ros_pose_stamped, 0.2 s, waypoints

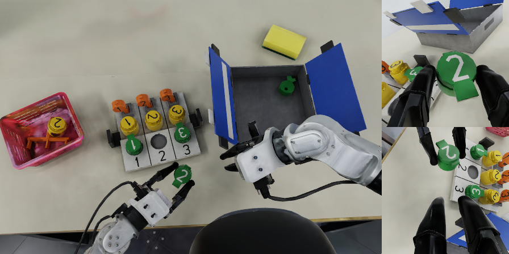R 248 -24 137, 2 72 -69, 83 37 42, 17. L 238 68 82, 68 -73 -9, -71 -62 -32, 36. Camera 76 54 682, 41 -2 -91, -4 -100 0
right_pose: {position: {x: 0.2481, y: -0.0237, z: 0.1372}, orientation: {x: -0.435, y: -0.809, z: -0.354, w: 0.175}}
right_gripper: {position: 0.0172}
left_pose: {position: {x: 0.2382, y: 0.0676, z: 0.0819}, orientation: {x: 0.620, y: -0.401, z: 0.653, w: 0.166}}
left_gripper: {position: 0.0361}

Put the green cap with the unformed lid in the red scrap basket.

right_pose: {position: {x: 0.2760, y: -0.0521, z: 0.1334}, orientation: {x: -0.558, y: -0.705, z: -0.412, w: 0.149}}
right_gripper: {position: 0.0309}
left_pose: {position: {x: 0.2654, y: 0.0817, z: 0.0792}, orientation: {x: 0.711, y: -0.278, z: 0.635, w: 0.115}}
left_gripper: {position: 0.0000}
